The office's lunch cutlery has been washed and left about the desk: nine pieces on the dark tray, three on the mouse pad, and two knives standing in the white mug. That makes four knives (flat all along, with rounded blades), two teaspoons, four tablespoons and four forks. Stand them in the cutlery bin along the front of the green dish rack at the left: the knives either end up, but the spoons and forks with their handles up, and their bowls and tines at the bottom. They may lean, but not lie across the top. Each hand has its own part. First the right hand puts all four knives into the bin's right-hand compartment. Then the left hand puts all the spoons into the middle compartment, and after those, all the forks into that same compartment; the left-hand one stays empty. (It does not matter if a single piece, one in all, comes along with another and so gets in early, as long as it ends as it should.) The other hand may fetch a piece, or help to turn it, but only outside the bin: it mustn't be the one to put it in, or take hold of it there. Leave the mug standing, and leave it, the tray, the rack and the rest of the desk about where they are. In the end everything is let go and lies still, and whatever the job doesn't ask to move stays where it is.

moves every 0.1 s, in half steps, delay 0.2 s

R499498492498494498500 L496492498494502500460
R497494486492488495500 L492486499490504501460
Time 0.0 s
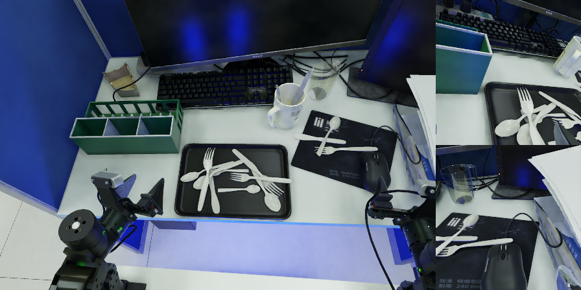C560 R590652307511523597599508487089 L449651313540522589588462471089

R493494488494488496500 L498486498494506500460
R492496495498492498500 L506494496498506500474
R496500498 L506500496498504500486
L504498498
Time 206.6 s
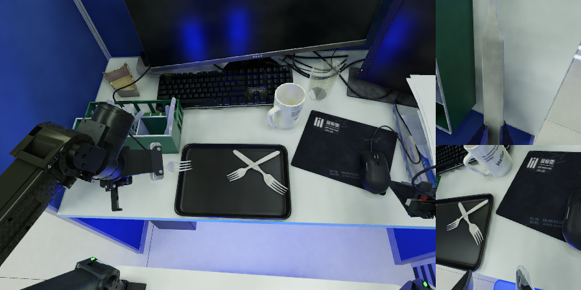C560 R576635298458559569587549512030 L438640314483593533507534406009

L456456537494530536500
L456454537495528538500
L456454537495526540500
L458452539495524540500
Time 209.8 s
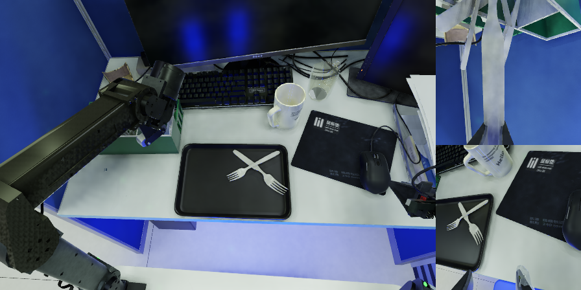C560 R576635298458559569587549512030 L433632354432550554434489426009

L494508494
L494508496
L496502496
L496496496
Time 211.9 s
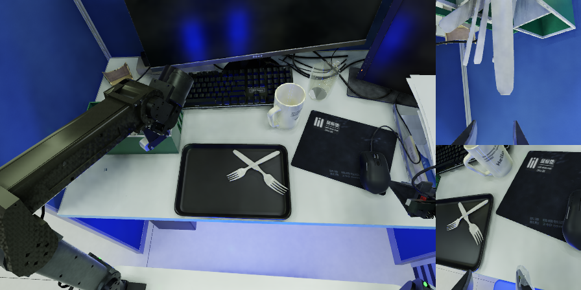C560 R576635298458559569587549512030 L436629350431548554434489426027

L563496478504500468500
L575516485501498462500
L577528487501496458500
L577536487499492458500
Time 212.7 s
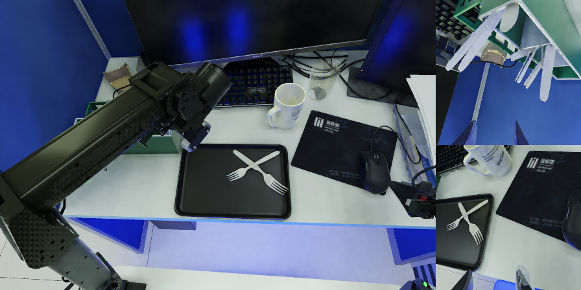C560 R576635298458559569587549512030 L461628344451567556439519423027

L575544485491480460500
L573546483489478461500
L573546483490476463500
L573546483488474465500
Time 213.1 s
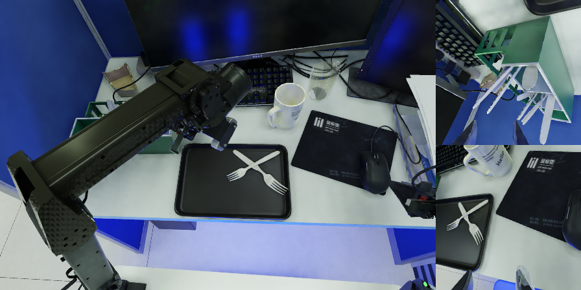C560 R576635298458559569587549512030 L474635343463578550453531417027

L573546483486472465500
L571546481484470467500
L569548481484470467500
L569550481482468469500
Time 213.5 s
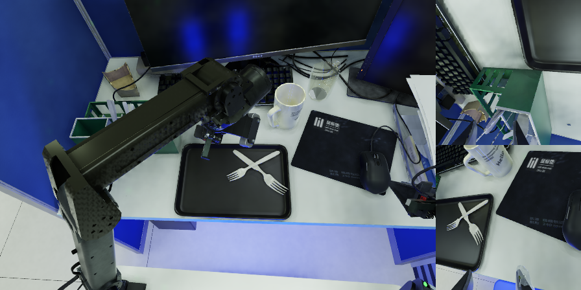C560 R576635298458559569587549512030 L487642342473587541474534410027

L569550481480466471500
L569550481480464473500
L567550480478464473500
L565550480476464476500
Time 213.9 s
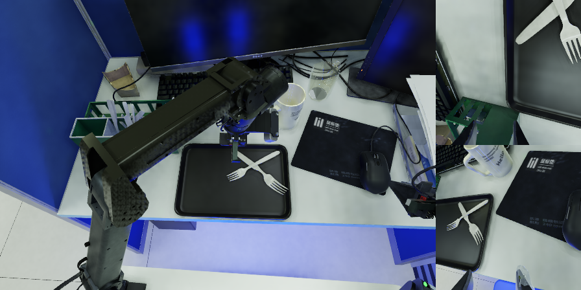C560 R576635298458559569587549512030 L500650341483594529498529404027

L563550480476462478500
L541536481483474485500
L535532482483478487500
L535530486483478487500
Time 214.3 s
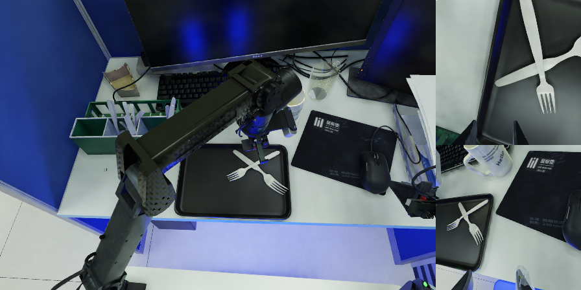C560 R576635298458559569587549512030 L510659340490598517522519404027

L537536486481476487500
L523526484486484493500
L517518487487486493500
L517516487487486493500
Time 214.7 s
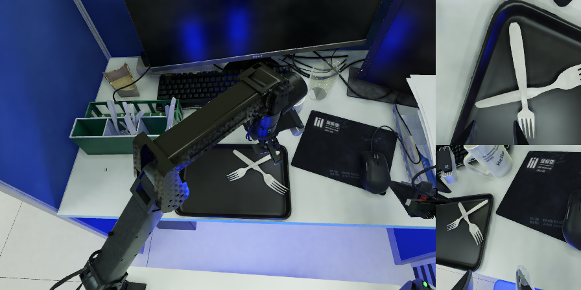C560 R576635298458559569587549512030 L516664339495599510535511407027

L519520487488486495500
L515522487488488497500
L513518487488490495500
L513516487488490495500
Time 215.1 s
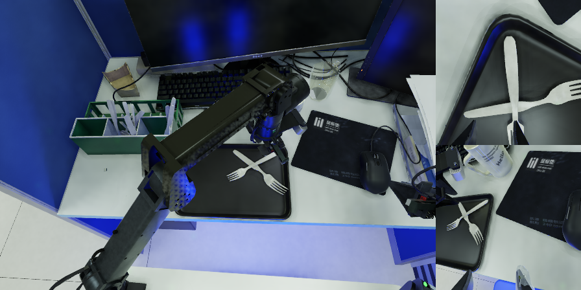C560 R576635298458559569587549512030 L519666339497600507542507410027

L513516489490490495500
L511514487490492497500
L507510489492494497500
L503506490492496497500
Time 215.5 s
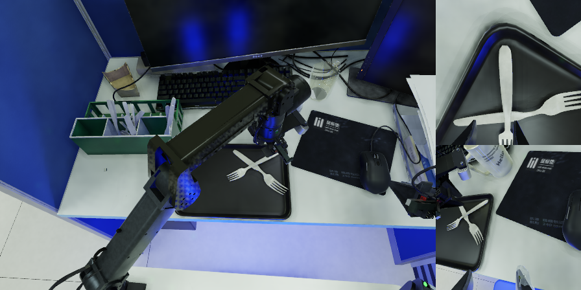C560 R576635298458559569587549512030 L521669339499600504547504412027

L503504490492498499500
L505502492494500496500
L501504488494500498500
L501504492
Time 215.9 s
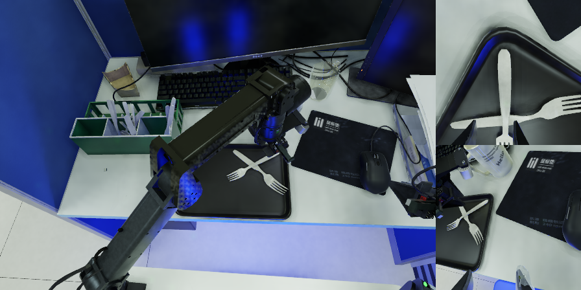C560 R576635298458559569587549512030 L521669339500600502549502413027

L506492500
L504492500
hold
hold
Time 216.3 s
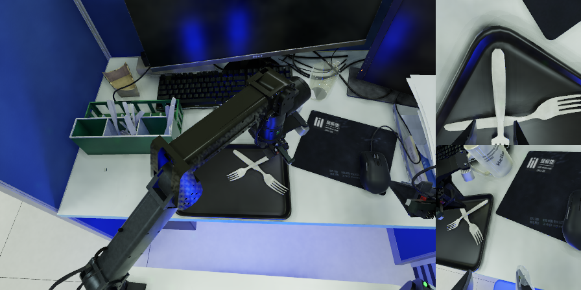C560 R576635298458559569587549512030 L521670338500600500549500413027

hold
hold
L506514504
L510532505
L510552505
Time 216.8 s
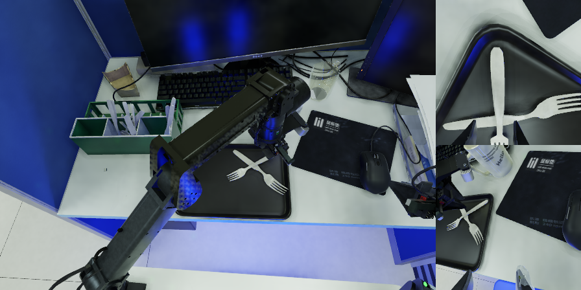C560 R576635298458559569587549512030 L521670337500600500549500413027

L508568503
L506560502
L506548502
L502530502
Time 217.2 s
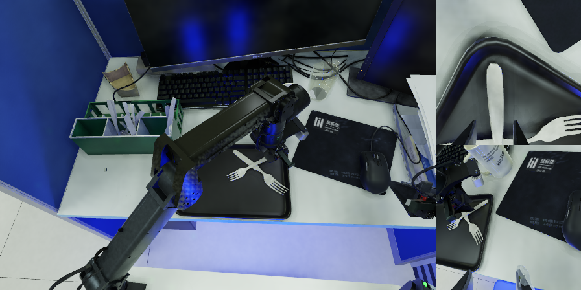C560 R576635298458559569587549512030 L523678338500600500549500413027

L502514502
L500508500500500500473
L500508500498500500473
L500506500498500500486
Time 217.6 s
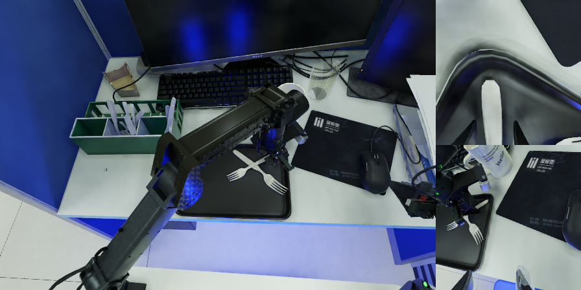C560 R576635298458559569587549512030 L523682338501600500549500413021

L498504500500500502490
L496508498498500502490
L496508498498500502490
L496494498
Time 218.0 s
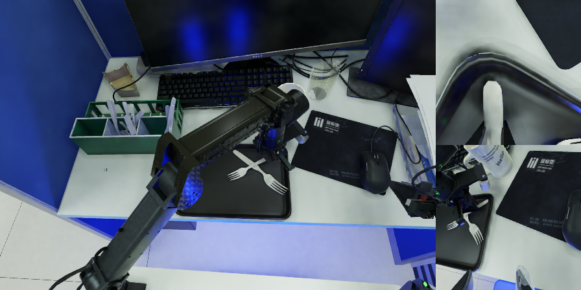C560 R576635298458559569587549512030 L524682338501600500549500413011

L496480500
L496464496
L492452495
L487442489
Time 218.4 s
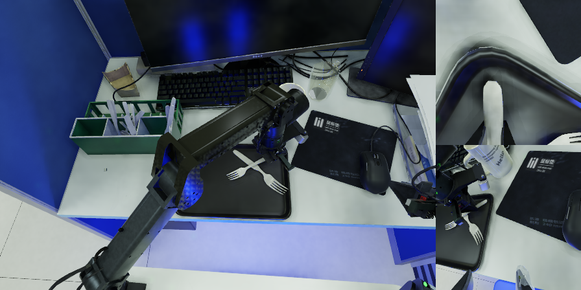C560 R576635298458559569587549512030 L523680338501600500549499413011

L487430487
L491448493
L498474496
L502492498
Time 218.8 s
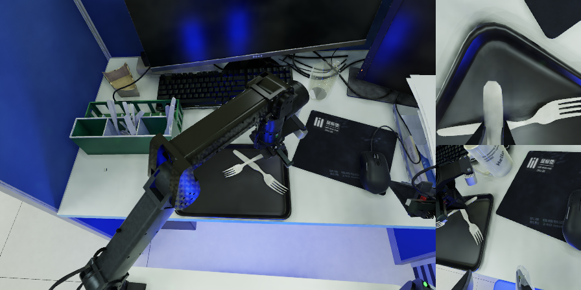C560 R576635298458559569587549512030 L521672337500600499549499413011

L502492498
L502494498
L502494498
L502494500
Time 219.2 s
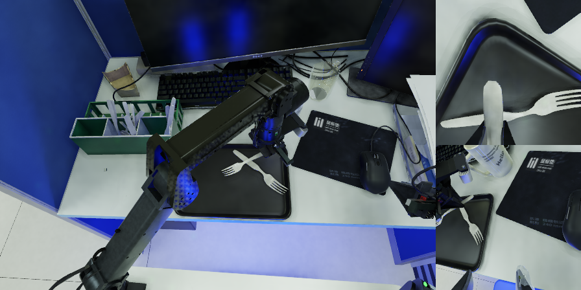C560 R576635298458559569587549512030 L521670336500600499549499413011

L502494500
L502494502
L502496500
hold
hold
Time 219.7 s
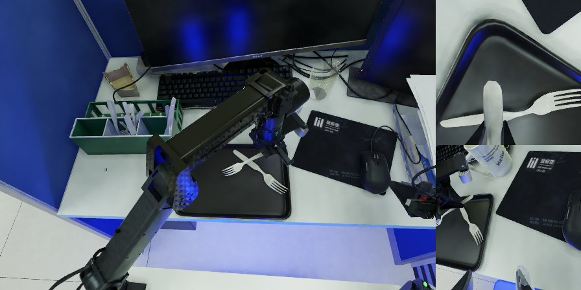C560 R576635298458559569587549512030 L521670336501600499549499413011

hold
hold
L490492499500500500504
L482486493
L463472490
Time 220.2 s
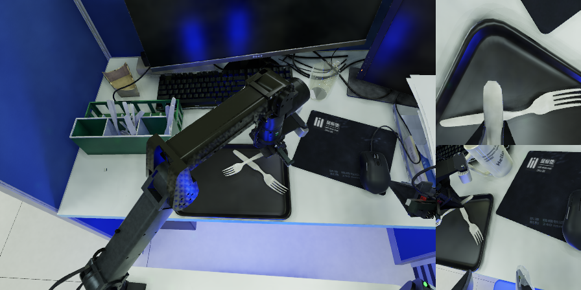C560 R576635298458559569587549512030 L521669336500600499549499413011

L451462489
L443458492
L439460494
L437462494
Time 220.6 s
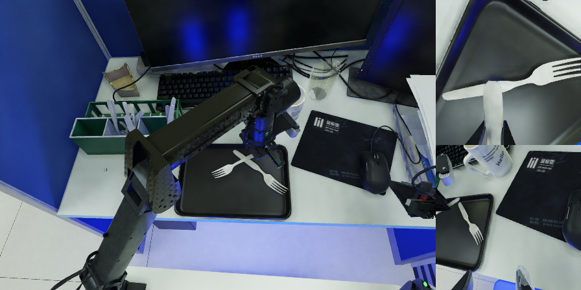C560 R576635298458559569587549512030 L513664333500600499549499413011

L438464496
L438464498504500500500
L436466498508498497500
L434466502517490491500
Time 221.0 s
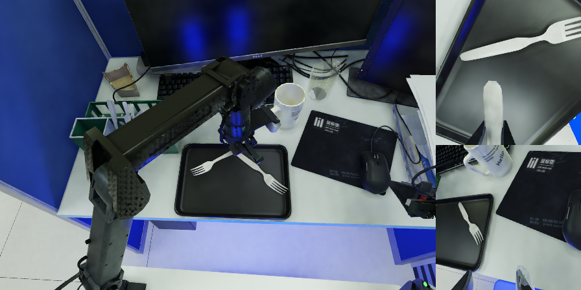C560 R576635298458559569587549512030 L501655332501600500550499413011

L436466508525484484500
L439466514531480480500
L439468518533478478500
L439468520533478478500
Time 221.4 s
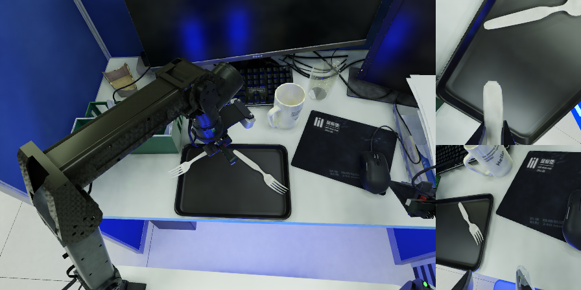C560 R576635298458559569587549512030 L488648330507599511556505417011

L439468520535478478500
L439468522535476480500
L437466524533476480500
L438466526533476478500
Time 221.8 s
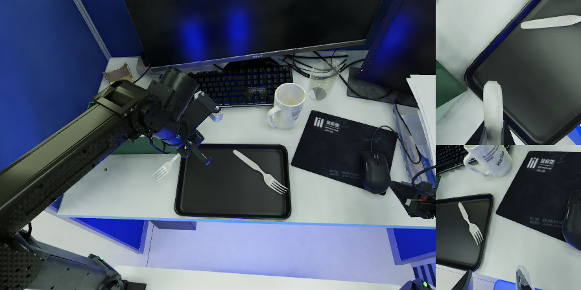C560 R576635298458559569587549512030 L475642331518593532568512428011

L437466524533478478500
L439466524533480478500
L440464528535480478500
L440464530535480478500
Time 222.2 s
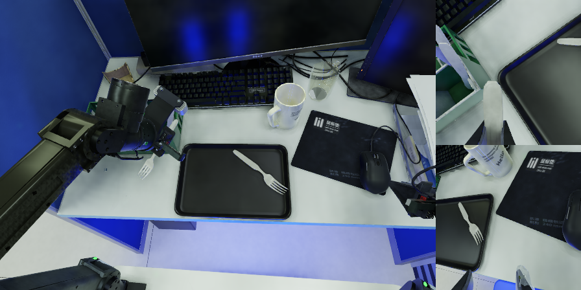C560 R576635298458559569587549512030 L462635334522582553580515442011

L440464530535480478500
L438464532535480478500
L438464532535480478500
L438462536537482478500
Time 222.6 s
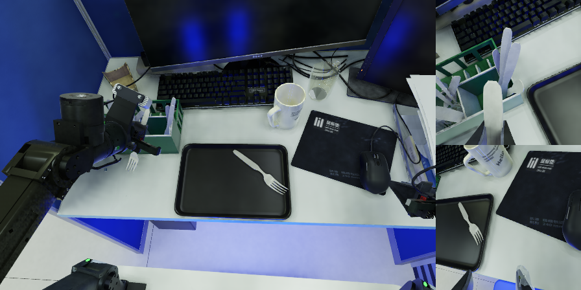C560 R576635298458559569587549512030 L449630337523566571590514458011

L438462536537482478500
L437464540537482478500
L437464542537480478500
L439466546537480478500
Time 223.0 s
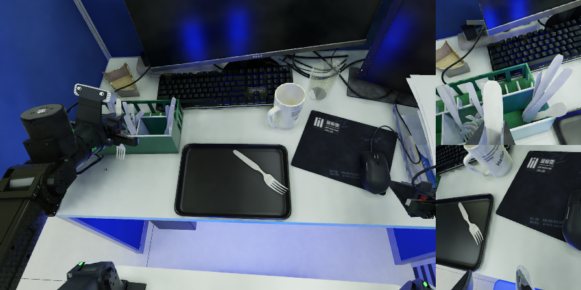C560 R576635298458559569587549512030 L436625342519547586596508474011

L441466548537480478500
L449472547535482480500
L455474547531484484500
L465482544527488486500
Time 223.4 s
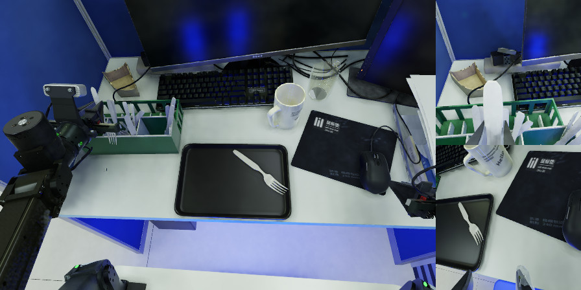C560 R576635298458559569587549512030 L424622349511528595599498489011

L471490540525488488500
L478508526518490493500
L485518513514492497500
L490532505508496499500
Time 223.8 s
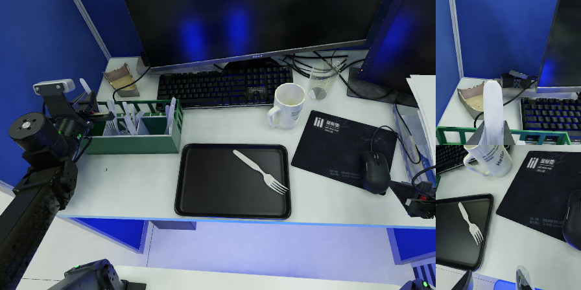C560 R576635298458559569587549512030 L418622355505514599599490496011

L492542501506498500500
L492550499
L494550498506500502500
L496528500506500502500
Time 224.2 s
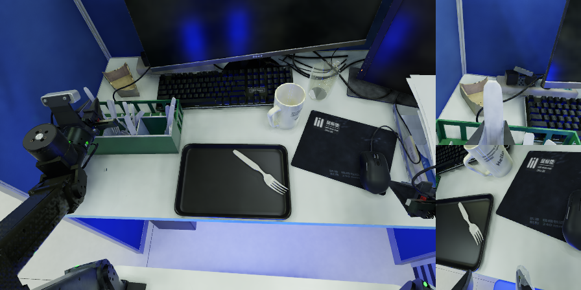C560 R576635298458559569587549512030 L417630356503512599599488499011

L498518500508500503500
L496518500508500503500
L496524500
L496514500
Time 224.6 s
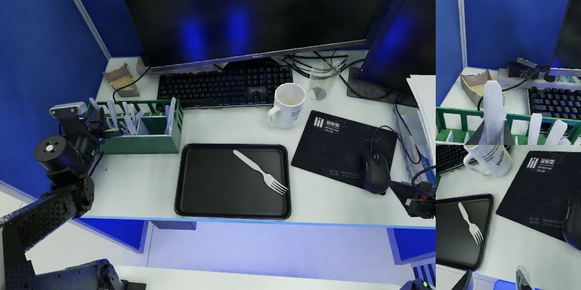C560 R576635298458559569587549512030 L416638355503511599599488499011

L498508500
L498508500
L498510502
L498510500
